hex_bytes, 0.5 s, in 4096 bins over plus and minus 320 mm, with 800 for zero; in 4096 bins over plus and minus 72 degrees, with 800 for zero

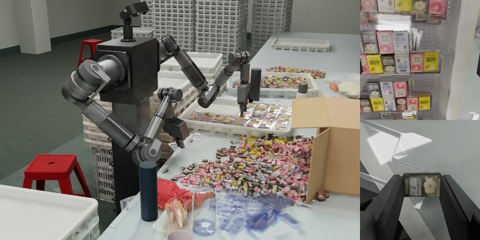R 3 802 1843, 27 94 23, 63 1 -77, 24. L 343 720 2104, 1 100 -3, -33 -3 -94, 80. Camera 857, 0 34 94, 100 0 0

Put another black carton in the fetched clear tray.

AF26A892290C9285DFBFF800800800800800800000
